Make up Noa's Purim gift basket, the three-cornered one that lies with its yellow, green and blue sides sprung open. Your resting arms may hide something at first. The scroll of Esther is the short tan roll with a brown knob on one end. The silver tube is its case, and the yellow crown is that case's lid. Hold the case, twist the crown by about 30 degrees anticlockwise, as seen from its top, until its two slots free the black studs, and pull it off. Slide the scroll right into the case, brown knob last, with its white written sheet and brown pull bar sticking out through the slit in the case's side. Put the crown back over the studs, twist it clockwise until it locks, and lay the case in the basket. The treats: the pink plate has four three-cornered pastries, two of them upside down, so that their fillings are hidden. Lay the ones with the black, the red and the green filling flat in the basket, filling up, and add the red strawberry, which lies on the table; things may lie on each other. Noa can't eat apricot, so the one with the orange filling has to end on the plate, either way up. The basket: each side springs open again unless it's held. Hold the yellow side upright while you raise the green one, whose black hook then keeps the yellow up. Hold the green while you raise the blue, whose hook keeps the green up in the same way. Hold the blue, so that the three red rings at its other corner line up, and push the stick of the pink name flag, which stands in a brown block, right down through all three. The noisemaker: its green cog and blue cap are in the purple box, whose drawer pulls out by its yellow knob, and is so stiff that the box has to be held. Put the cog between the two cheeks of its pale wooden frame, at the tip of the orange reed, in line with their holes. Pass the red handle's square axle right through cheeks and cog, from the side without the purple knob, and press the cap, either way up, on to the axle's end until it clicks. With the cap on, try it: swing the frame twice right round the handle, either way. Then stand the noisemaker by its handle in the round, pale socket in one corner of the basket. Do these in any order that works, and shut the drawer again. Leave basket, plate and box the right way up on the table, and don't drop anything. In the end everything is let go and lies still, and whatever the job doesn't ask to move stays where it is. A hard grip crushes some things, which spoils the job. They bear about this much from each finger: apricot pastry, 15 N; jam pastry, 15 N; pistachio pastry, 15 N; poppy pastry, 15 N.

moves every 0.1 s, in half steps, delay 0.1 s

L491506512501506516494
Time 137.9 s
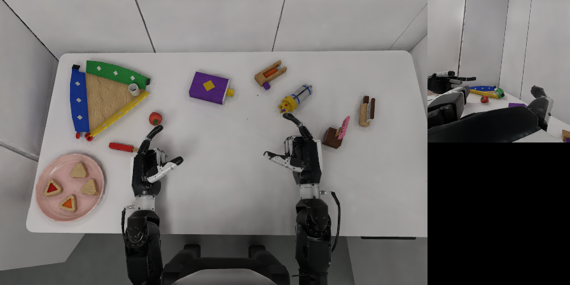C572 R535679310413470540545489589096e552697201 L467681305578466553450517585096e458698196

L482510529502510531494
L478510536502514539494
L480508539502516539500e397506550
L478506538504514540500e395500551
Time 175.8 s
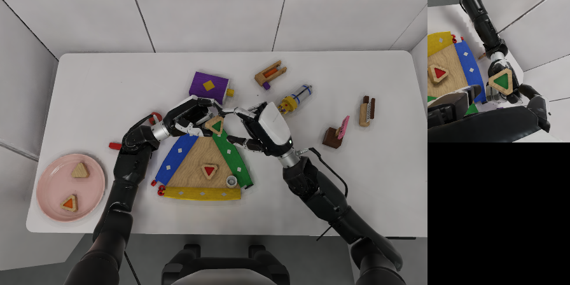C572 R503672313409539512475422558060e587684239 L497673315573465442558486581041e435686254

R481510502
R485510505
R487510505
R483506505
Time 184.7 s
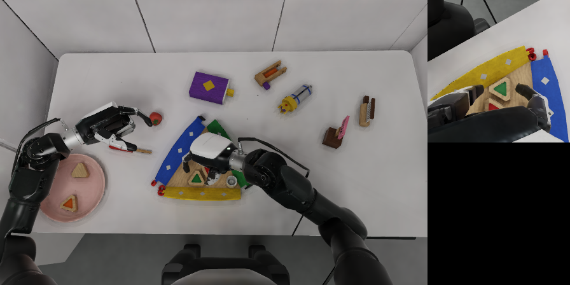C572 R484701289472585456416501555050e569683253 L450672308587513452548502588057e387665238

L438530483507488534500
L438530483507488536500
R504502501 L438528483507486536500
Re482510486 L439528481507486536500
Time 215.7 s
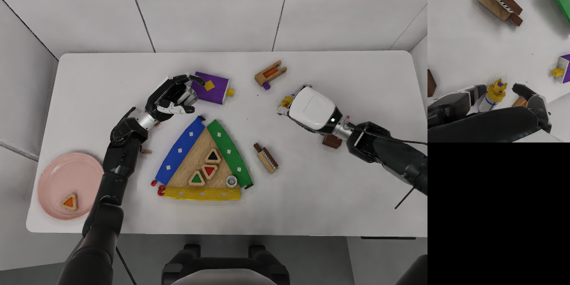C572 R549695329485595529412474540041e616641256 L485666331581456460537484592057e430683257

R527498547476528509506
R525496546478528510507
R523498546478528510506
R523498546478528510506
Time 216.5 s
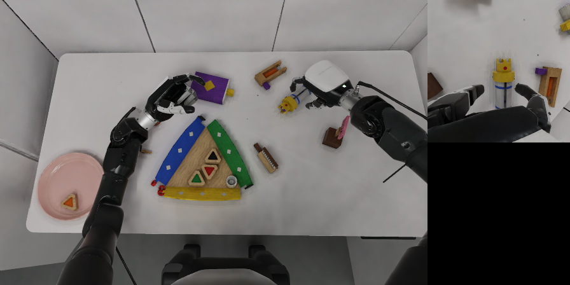C572 R558697345476597500439485578049e610641264 L485666331581456460537484592057e430683257

R523496546478528508506
R520496543480524508506
R518496541482522508505
R515502534486518507506
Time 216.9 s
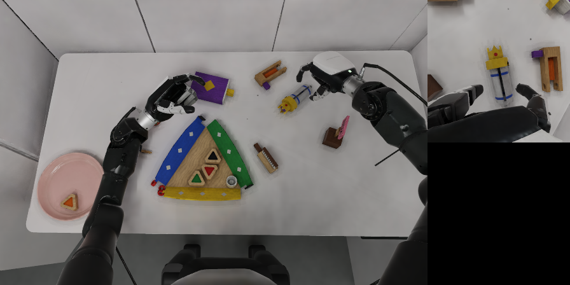C572 R563698352470595489454496589052e605641269 L485666331581456460537484592057e430683257

R512506529491514504505
R508518518493510505505
R504526511493508505500
R503526507493506503500
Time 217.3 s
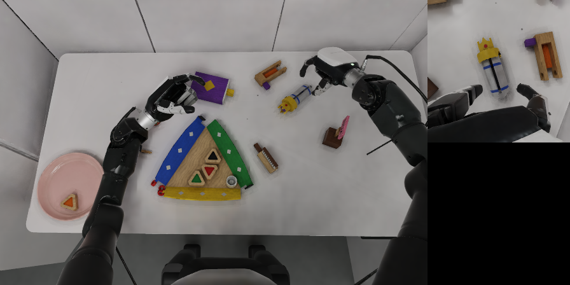C572 R565700357466593485463501593055e600642273 L485666331581456460537484592057e430683257

R501520506496504501500
R500510502
hold
hold
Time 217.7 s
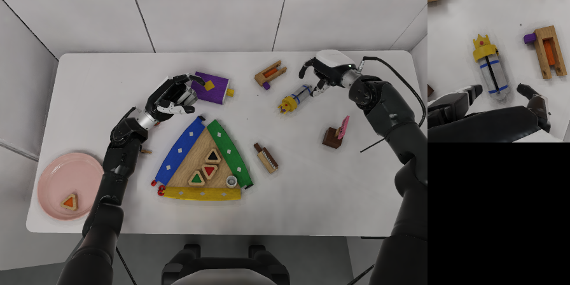C572 R565704357465592484465503593055e597644274 L485666331581456460537484592057e430683257

hold
R504512499
R507524497
R507530495498502500500
R507526495
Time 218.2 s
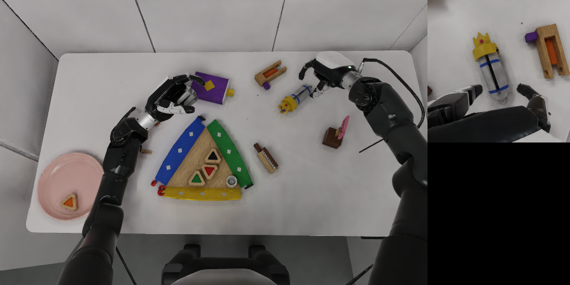C572 R566706357464592484465503594055e596645274 L485666331581456460537484592057e430683257

R505514497
R502514498
R500516500
R500518500
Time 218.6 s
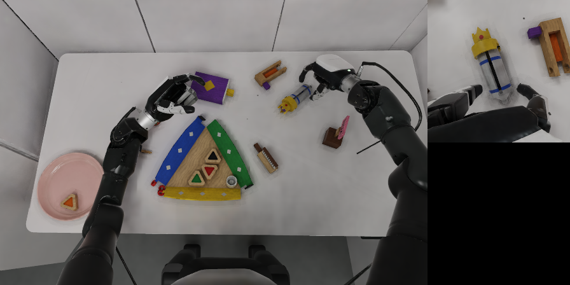C572 R566709357464592484465503594055e595646274 L485666331581456460537484592057e430683257

R498518498
R500516498
R500512498500500500460
R502506500500500500460
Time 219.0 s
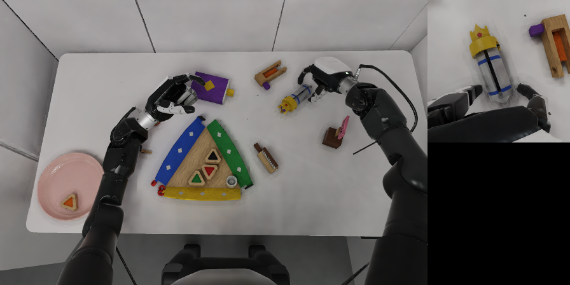C572 R566711357464592483465503594048e593648274 L485666331581456460537484592057e430683257

R502502500500500500464
R502502500500500498464
R500502500500500498464
hold
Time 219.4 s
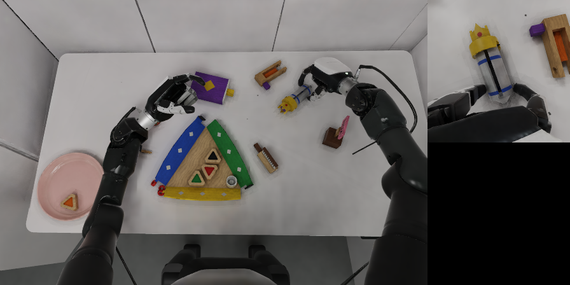C572 R566712357464592484465503594041e593648275 L485666331581456460537484592057e430683257

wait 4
L495500493512494511500
L491500486523490519500
L484496480528488522500
L482498480528486524500
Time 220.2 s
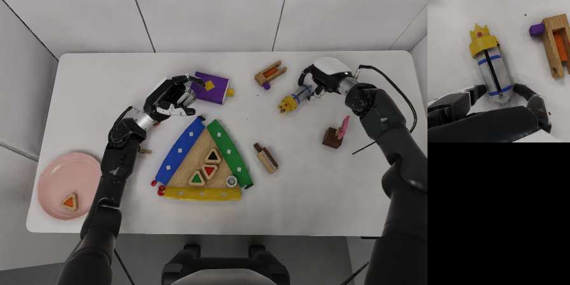C572 R566712357464592484465503594041e593648275 L485665329585467459535478591058e428683255

L485498476528488524500
L485498474526490524500
L485498476526488524500e485512472
L485498476528488522500e490514471
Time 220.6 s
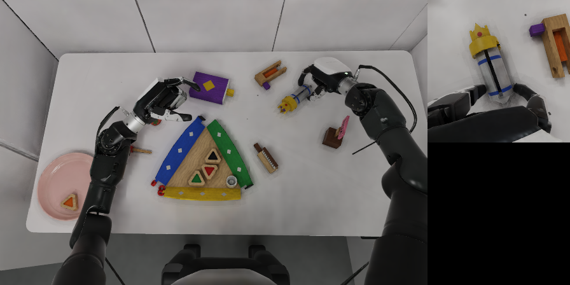C572 R566712357464592484465503594041e593648275 L483665325592490463532467589058e422684251

L482492478527488518500
L485494476528488520500
L480492479528488522495
L478492479528488522495
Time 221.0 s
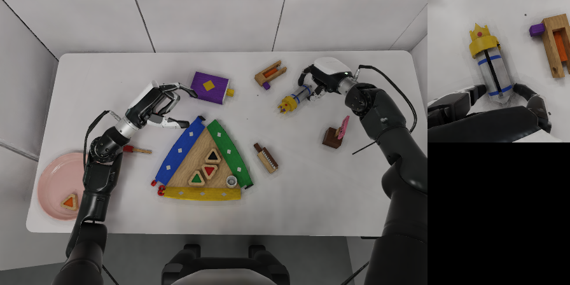C572 R566712357464592484465503594041e593648274 L481665321595511470531455584058e420686246

R496462501502498502490 L480494479528488522500e489510473
R491424504505496505490 L482496478528488520500e496512472
R466424495502496511490 L484496480529488518500
R445436490497500514490 L488498479529488518500
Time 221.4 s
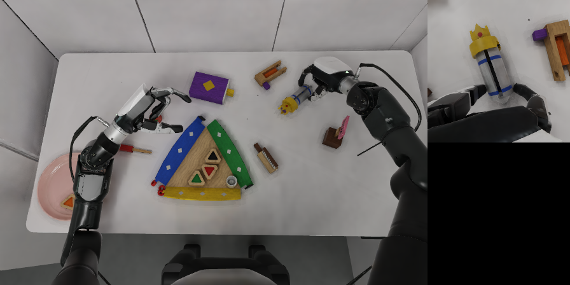C572 R565707355465592482464504593041e596646273 L478664318593531483533444576058e417687242

R408454479496496520490 L486500481529490518500
R379462472497492526490 L484500480529490518500
R373462471497490526490 L483504482528490520500
R376464470497490526490 L483504482529490518500
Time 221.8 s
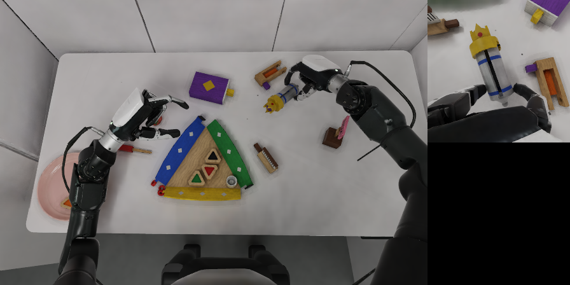C572 R550701351456587478463504593041e598645272 L476665314589546497536435567058e414687237

R378464470497492526490e477528503 L485506483529490516500
R379464470497492526490e471530504 L488516479528494520500
R378464468497492526490 L491524476528496524500
R378464468497492526490 L490520479528494524500
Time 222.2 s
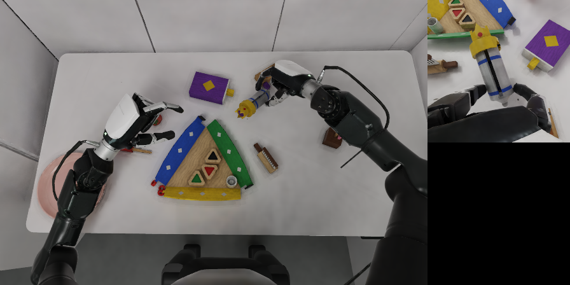C572 R528697345445579473459502591041e594650273 L473665313583554516538425554058e403683234

R382462469497492526490 L489514483529494518500
R386462470497492526490 L489512483528494514500e466478485
R395464474497494524490 L487516485523494515495
R405466476497494522490 L486516489521494515495
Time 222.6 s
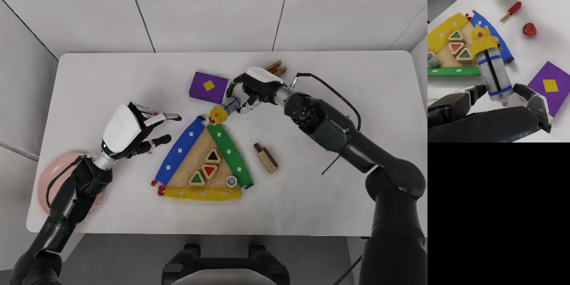C572 R507693338436570468454500589041e587654275 L471668310574559532546420540057e397678231

R414468480498494520490 L487510493520494512500
R422470482496496518490 L489504494518494510500e475478495
R433474486497496516490e471500512 L491500494515494505500e467470501
R441474488499496516490e475496513 L491508494511496508500
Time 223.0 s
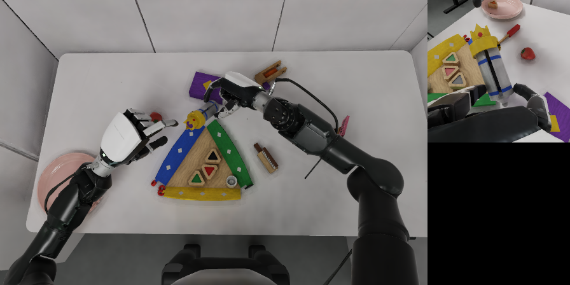C572 R493691334431562463452499588041e579658276 L469669309568558544549419531054e394677229

R454476494500498510490 L495508497511498508500
R462478496500498510490 L494504499513496507500
R475480501500500508490 L496502499507496504500e483480505
R487482503501500506490 Le482480506
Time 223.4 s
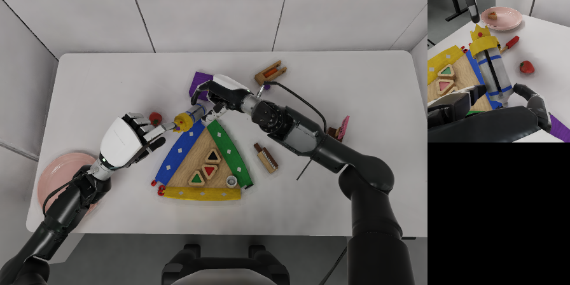C572 R485689331429559462451497587041e576658277 L468670308564558550552419526054e392675228

R495484505
R495484505
R495482503
R495482503
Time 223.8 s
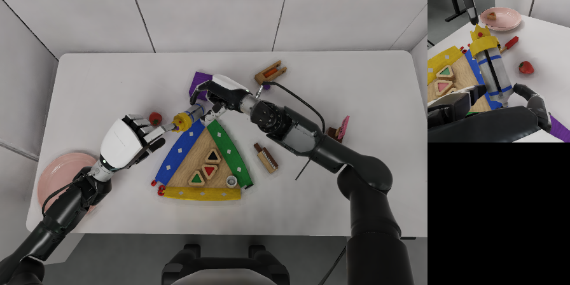C572 R485690332428558462451498587041e575658277 L467671308564558551553419526054e390673229

R495484503
R497490504
R498494502
hold
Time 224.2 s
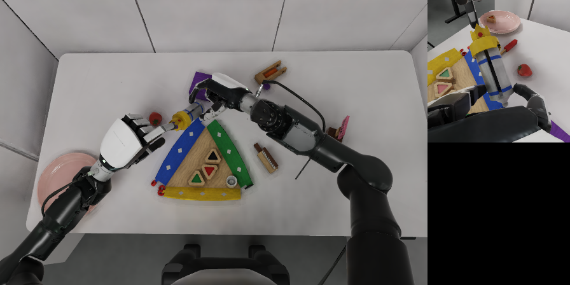C572 R484688332427557462451496587041e575658278 L467671308564558551553419526054e390673229

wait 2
L507510514498502498500
L513518525
L517522528498504498500e510492541
L518516520501506496500e503486542
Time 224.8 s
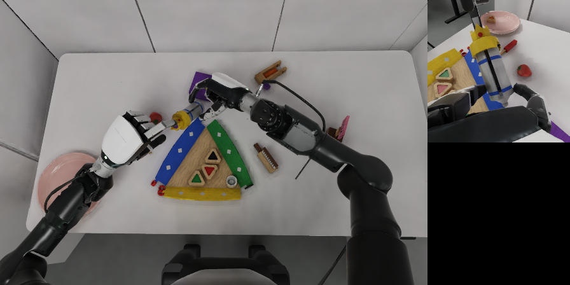C572 R484688332427557462451496587041e575658278 L468672311565557550552419526054e391673232

L517514518
L510512519
L509510514
L512508511e499484526
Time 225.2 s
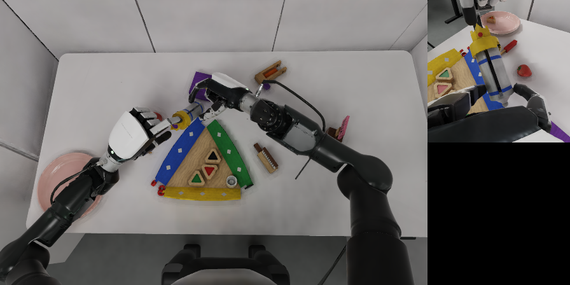C572 R484688332427557462451496587041e575658278 L470675314566556549552418525054e392672237

L514510509e496480528
L512510509
L506506509
L503504507500500500460
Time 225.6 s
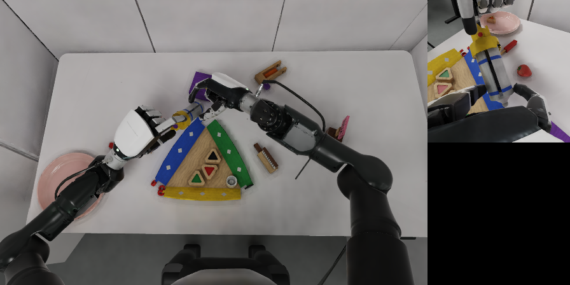C572 R484688332427557462451496587041e575658278 L473676316567556549552418524054e392670241

L502502502500500500460
L504502499500502500476e499494506
L504502499500502500476
L502502498500500500476
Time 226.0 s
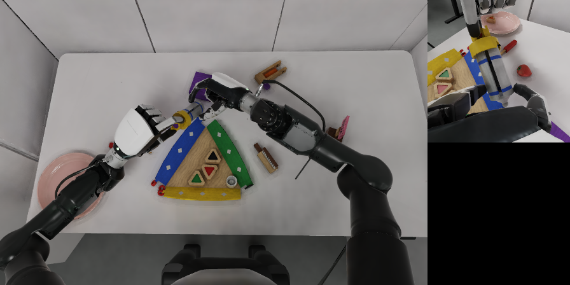C572 R484688332427557462451496587041e575658278 L473676316567556549551418524029e392669242

hold
hold
hold
hold
L500500500490492490490
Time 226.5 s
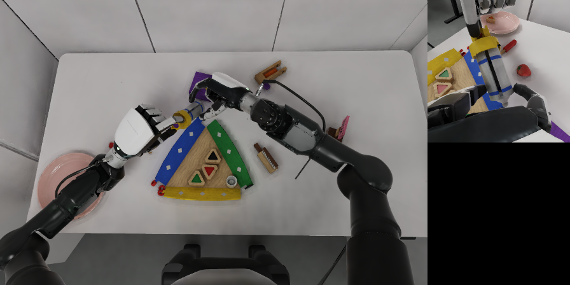C572 R484688332427557462452496587041e575658278 L473676317566556549551418524029e393670242

L498500502482484478490
L498502500481480474490
L500504498481480474490
L500504498481480474490
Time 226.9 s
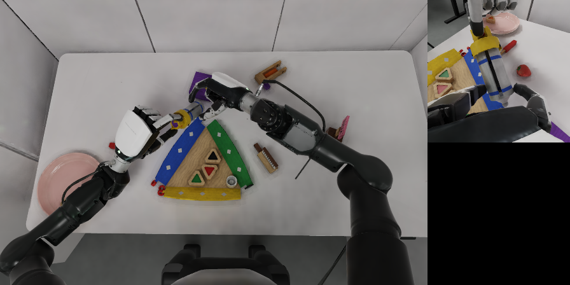C572 R484687332427557462452496587041e575658278 L473676317569552550537415538029e394673238

L498504498481480474490
L500504498481480474490
L500504498479480473490
L500504498481482475490
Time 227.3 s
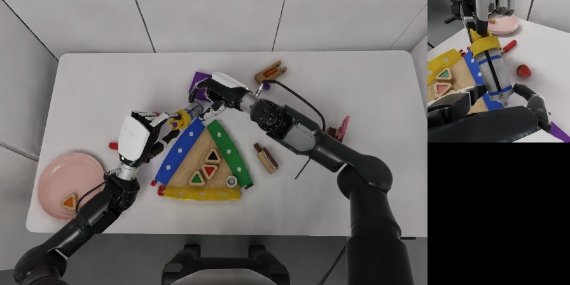C572 R484687332427557462452496587041e575658278 L473676317571546554516416552029e399680233

L499504496484484478490
L499500496494494491490
L499498494502502502490e507508485
L492490488505504505490e496504481
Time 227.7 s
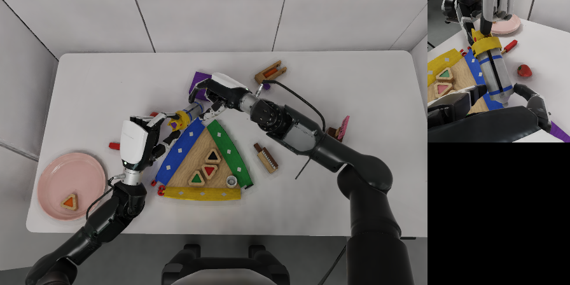C572 R484688332427557462451496587041e575658278 L472676316570544556504419559029e403684229

L486484481504504503490
L484482478
R504500503 L486484479
R504500503 L487488483e497504475
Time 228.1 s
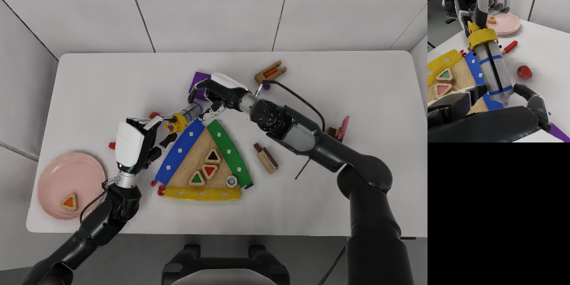C572 R484687332427557462451496587041e575658278 L471674313571544555507418557029e401684226

R504502503 L486492489e501506474
L486492491
L490492488498498498490
L490492488
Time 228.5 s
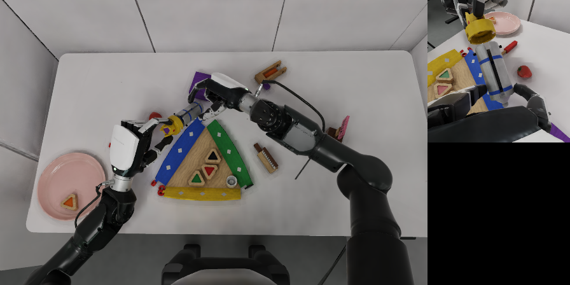C572 R484687332427557462451496587041e575658278 L469672311571545555507418557029e400684222

L491494492
L490498500
L494500501e504504493
L494500501e506504493
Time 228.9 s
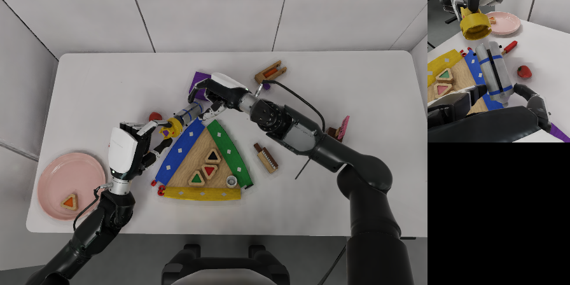C572 R484687332427557462451496587041e575658278 L468671309571544554507419558029e400684221

L494500501
hold
hold
hold
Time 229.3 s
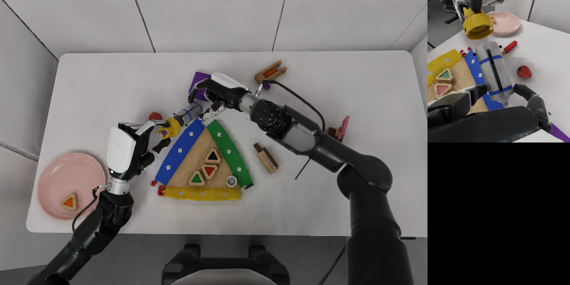C572 R484687332427557462451496587041e575658278 L467671310571545555506419558029e400684220

hold
hold
hold
R528488504504510503490
R553476509507520506490
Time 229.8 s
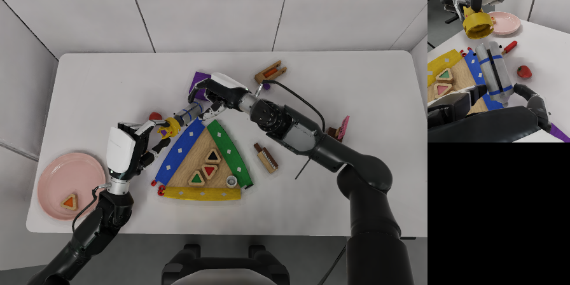C572 R484687332427557463452495588041e576658277 L467671310571544555506419558029e400684220

R567470510507522508490
R572472507504524509490 L501512516492502509490
R569472504506524509490e561488474 L499526533483504515490
R563476503507522508490e557480479 L496522540482502517490e498492530
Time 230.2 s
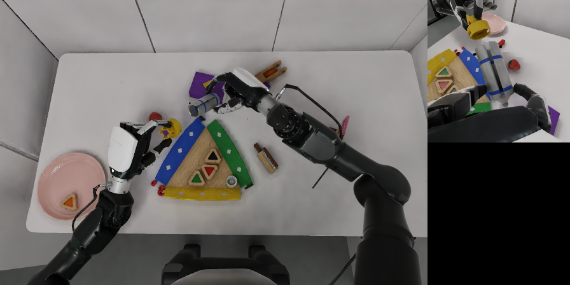C572 R496681335418554478468489594041e585659272 L468673310570549551510422561029e400684221

R567480504508520502490 L491520545484502517490e499492535
R567478502507522504490 L488518547482502517490
R559480500505520505490 L491514543485502515490
R561480503505520505490 L491512543487502516490
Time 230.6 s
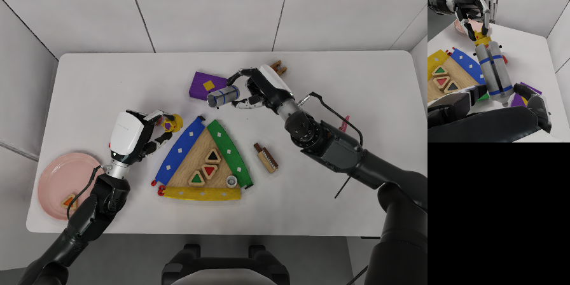C572 R509676337414551495485483597041e595656268 L467679318565563542520433571029e399682227

R562476505507520506490 L491518545484502517490e501484545
R556476506505518505490 L491518541484502517490e504488540
R560474507505520507490e536476483 L490516547482502517490
R564472507509522508490e536474483 L492520556479504520490
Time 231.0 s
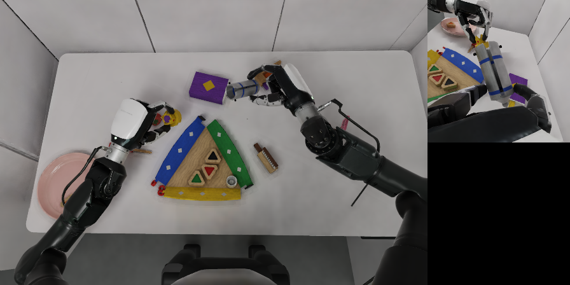C572 R521671339412547510500479598041e602654264 L466685324558575531530445578029e399679235

R544482503505514503490 L493510543487502514490
R538486502504512503490 L497510544487504516490
R542482503505516505490 L500522549479506520490e517474563
R546480504505518505490e522474490 L496528558475506523490e523468574
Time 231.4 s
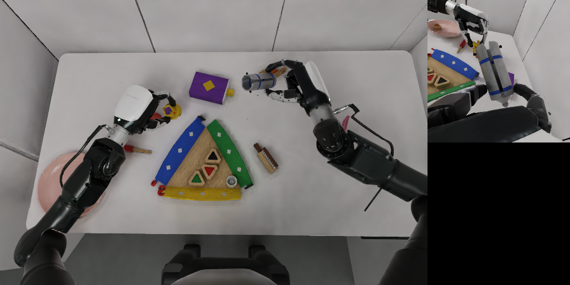C572 R531667341412543523513475596041e607650261 L465690332549585518538460584029e400674245

R546482504504516503490e525464497 L499520565477506522490
R534482503506510501490 L498518567479506522490
R524482503505508503490 L499520565477506524490
R512490501 L499522561477506524490
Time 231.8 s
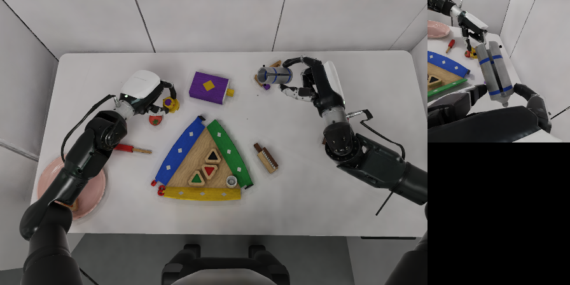C572 R539664342415540533524473593041e611647260 L463697343535594500546483587029e405667259

R504496499e508468512 L500520559479506520490
Re507460516 L503508542489504512490
L502510527496500507490
R498494500 L501520516
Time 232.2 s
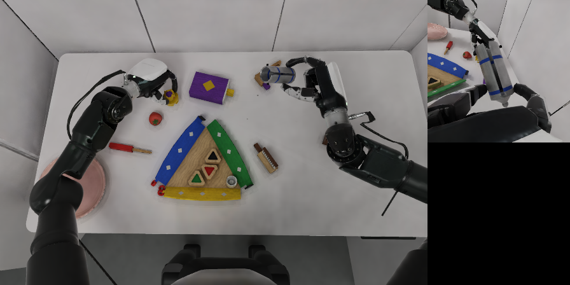C572 R540663342414538535526473593041e612643261 L463702351524596488550499587029e412660270

L498526512497500504490
Re502476511 L499524506
Re501472513 L501516504
L502512502
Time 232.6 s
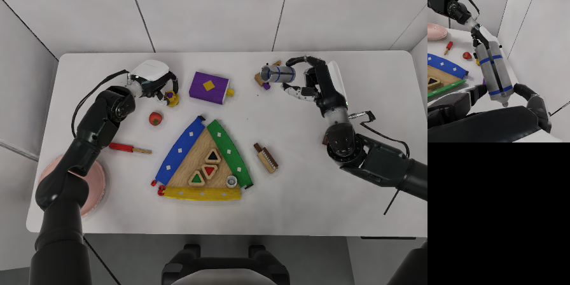C572 R540663342414538535525473593041e612641261 L462706352522596486550501587029e415660272

L500514500
L500516500
L500518500
Re500480510 L500514498
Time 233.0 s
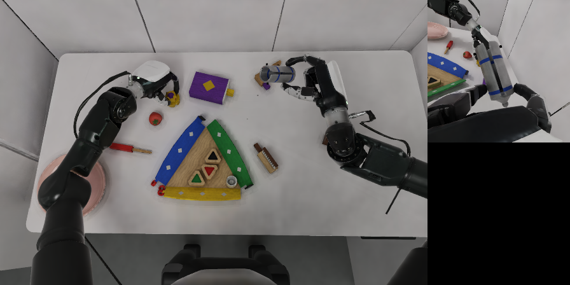C572 R540663342415539534525472593041e612639262 L463708353523597487550500587029e416661272

Re500482510 L499514496498500502530
L499514496498500502530
L499512496498500502518
L498506498500500502505
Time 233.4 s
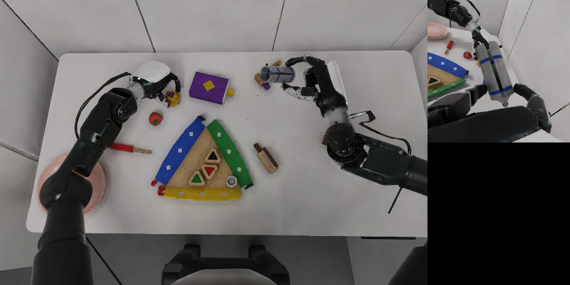C572 R540663342414539534525472593041e612637263 L463709353523597487550500587045e416661272

hold
hold
hold
hold
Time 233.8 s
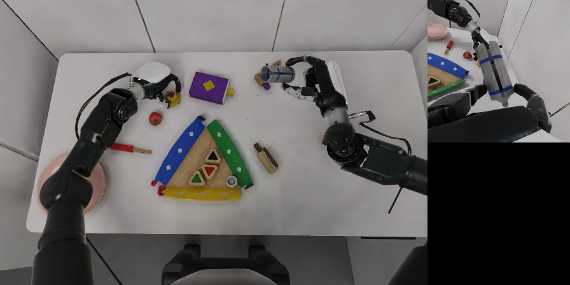C572 R540663342414539534525472593040e612637263 L463710353522597487550500587046e416661272

hold
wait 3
L510452500503504496500
L520402502507506495500
L550422476502512492500
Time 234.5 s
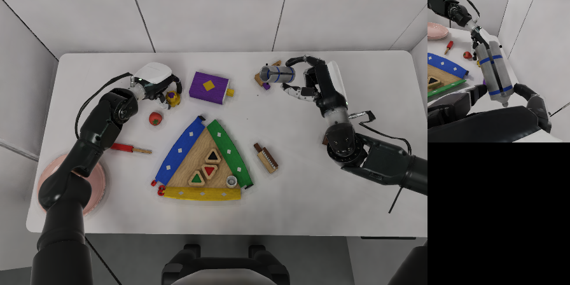C572 R540663342414539534525472593040e612637263 L464707351522597485552501586047e416661272

L578458451494516491500
L596486434488522489500
L605496430490524490500
L608490435494524489496
